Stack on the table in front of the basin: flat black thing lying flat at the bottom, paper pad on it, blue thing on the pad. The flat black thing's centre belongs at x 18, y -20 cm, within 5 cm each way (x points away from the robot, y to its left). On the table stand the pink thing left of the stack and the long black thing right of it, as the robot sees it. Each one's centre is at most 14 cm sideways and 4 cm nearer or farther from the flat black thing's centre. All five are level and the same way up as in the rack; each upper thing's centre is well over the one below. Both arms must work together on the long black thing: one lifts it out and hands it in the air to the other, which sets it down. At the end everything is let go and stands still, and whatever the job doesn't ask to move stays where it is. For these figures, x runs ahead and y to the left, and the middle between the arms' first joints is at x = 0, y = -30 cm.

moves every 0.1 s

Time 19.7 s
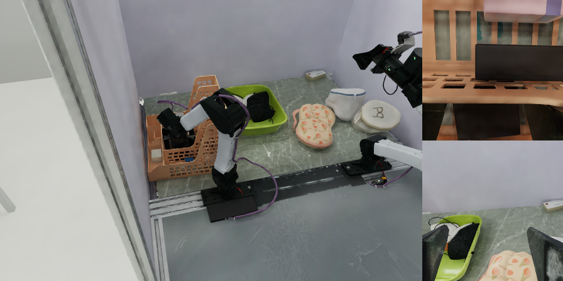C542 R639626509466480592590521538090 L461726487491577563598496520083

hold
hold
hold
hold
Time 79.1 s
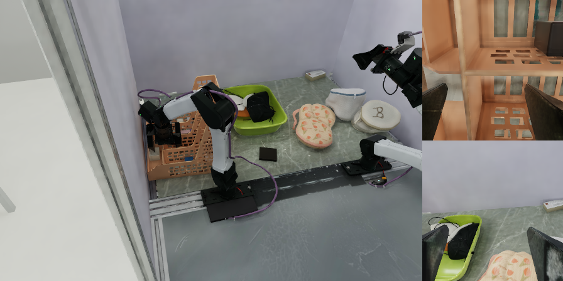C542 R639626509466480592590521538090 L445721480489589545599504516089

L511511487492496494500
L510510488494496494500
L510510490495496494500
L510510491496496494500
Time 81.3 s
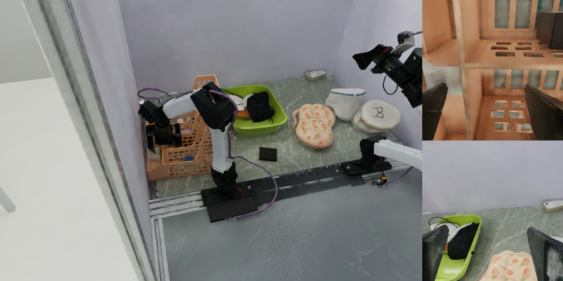C542 R639626509466480592590521538090 L446721477489590542598503518089

L500495520524505502500
L500495523525506503500
L500495525525508503500
L500495526522508502500
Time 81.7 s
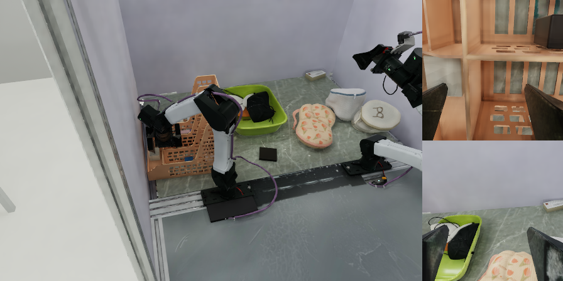C542 R639626509466480592590521538090 L446720478488583554598502518089

L500495526520509502500
L501497527516509502500
L501499527513509503500
L501501526512508503500
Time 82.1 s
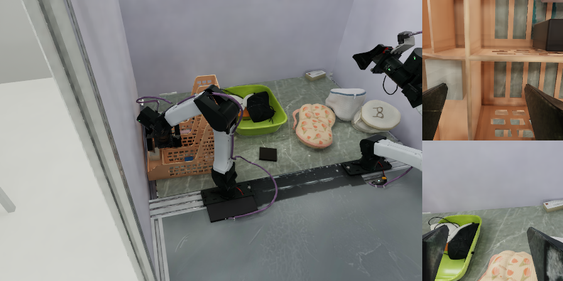C542 R639626509466480592590521538090 L445720479488581558598501518089

L501502527512508503500
L502504526511508502500
L503505525511508502500
L504507523510508501500
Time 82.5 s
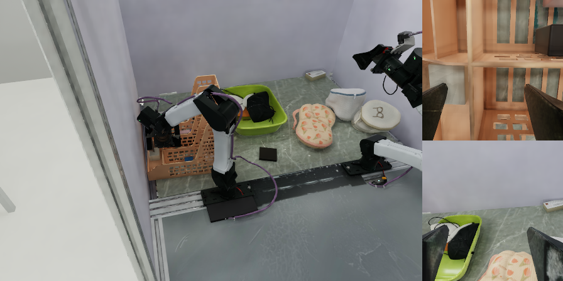C542 R639626509466480592590521538090 L444720480487580559598503518089

L505508522510508501500
L506509521509508500500
L507510520509507500500
L508510519508507499500
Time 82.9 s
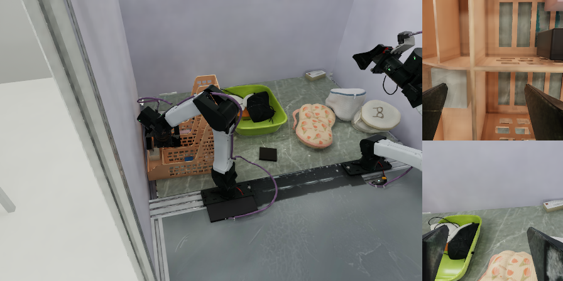C542 R639626509466480592590521538090 L444720481486578561598505517089

L508510519508507499500
L509509518508507498500
L509509517507507498500
L509509517507507498500
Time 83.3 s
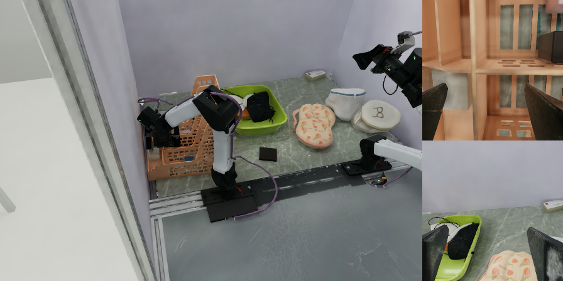C542 R639626509466480592590521538090 L443720481485578561598505517089

L509509517507507498500
L509509517507507498500
L509509517507507498500
L509509517507507498500
L509509517507507498500
L509509517507507498500
L509509517507507498500
L509509517507507498500
L509509517507507498500
L509508517507507498500
L500500500500500500500
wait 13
L501500502
L501500502
L501500502
hold
hold
L501499502
L501497502
L503491502
L504486503
L506483500500495498500
L506481499501491497500
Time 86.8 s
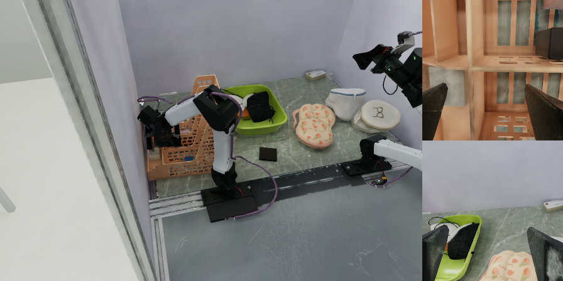C542 R639626509466480592590521538090 L445720480487580558598503518089

L504480495501485496500
L499480494502482496500
L495481498504485499500
L492482499505486500500
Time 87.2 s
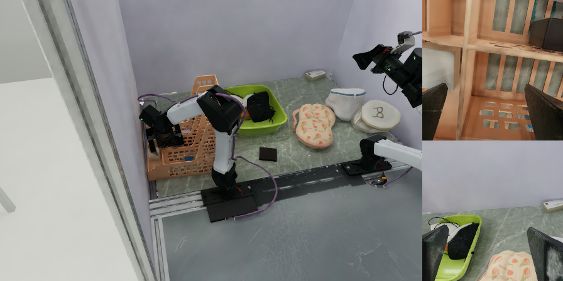C542 R639626509466480592590521538090 L448719477486584552595496532089

L492483500505487500500
L491483501506488501500
L490483501506488502500
L486482503507488504500
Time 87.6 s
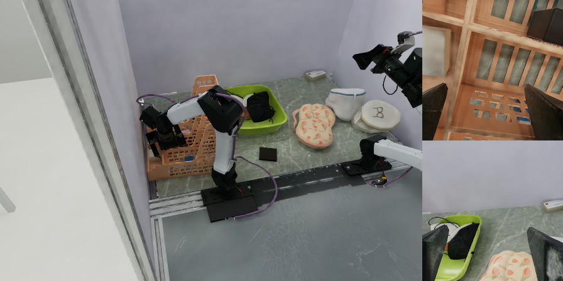C542 R639626509466480592590521538090 L451720474488587547590489543089

L482481504507490507500
L480480505508492508500
L480480506508494510500
L479479507508497511500
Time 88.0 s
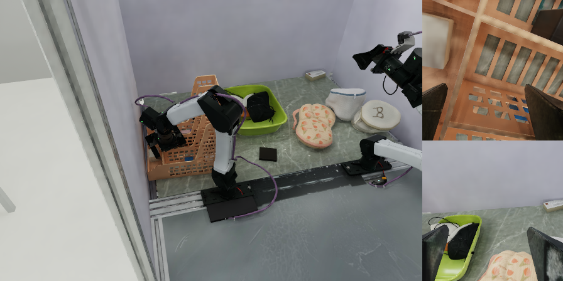C542 R639626509466480592590521538090 L451721472488588545585486550089

L479479508508498512500
L479479509508499512500
L479479509508500512500
L479479509508500512500
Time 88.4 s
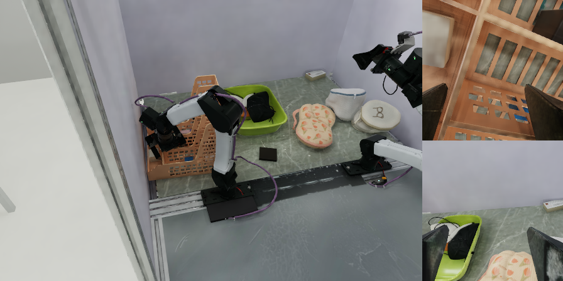C542 R639626509466480592590521538090 L451721472487589545585486551089

L479479509508500512500
L480480509508501512500
L482483510507501511500
L485488512506502509500
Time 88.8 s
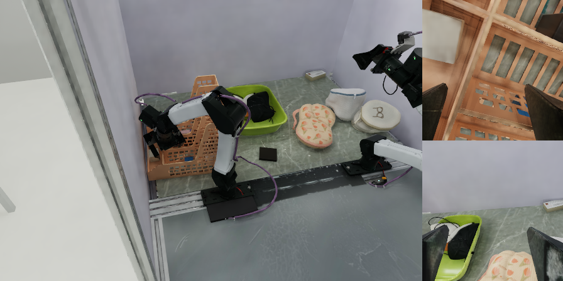C542 R639626509466480592590521538090 L449717472482586547584489552089

L487493511505502507500
L490496509504502505500
L494497507503502503500
L498498505
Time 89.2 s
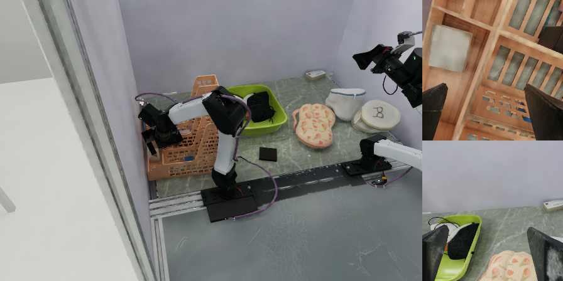C542 R639626509466480592590521538090 L446716473478584550586492551089

L500500504
L501500502
L501501501
hold
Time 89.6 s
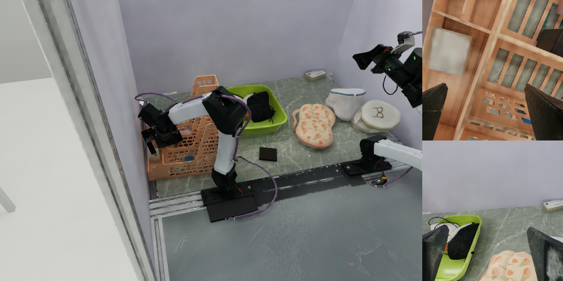C542 R639626509466480592590521538090 L446715474478583551586492550089

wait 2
L502501503500502500500
L504500507501505500500
L504499512503509502500
L503498515504513504500
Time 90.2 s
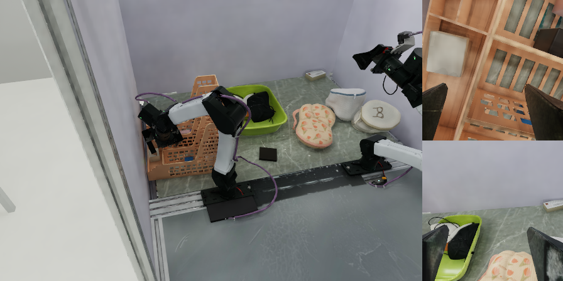C542 R639626509466480592590521538090 L446715475480582553588492547089

L502497519505517506500
L501497521505519507500
L499499522506521508500
L497499522506521509500
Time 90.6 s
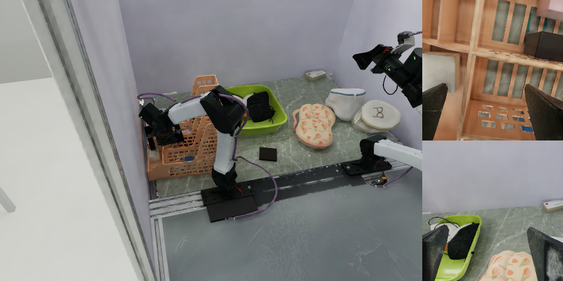C542 R639626509466480592590521538090 L447716480485579559595494532089

L496498521507519509500
L495497520506518508500
L495496517506514507500
L496495514505511505500
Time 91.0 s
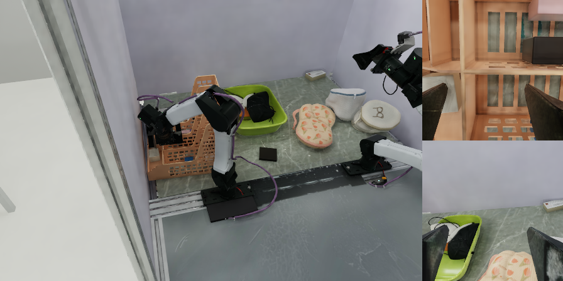C542 R639626509466480592590521538090 L447717483490576564599498517089

L496494511504507504500
L497493509503505503500
L496496508502503503500
L496499507501502503500
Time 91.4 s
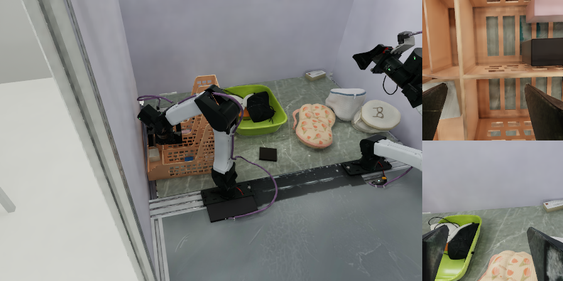C542 R639626509466480592590521538090 L446717484491575565599500513089

L496502507
L496504507
L497505506
L498505505
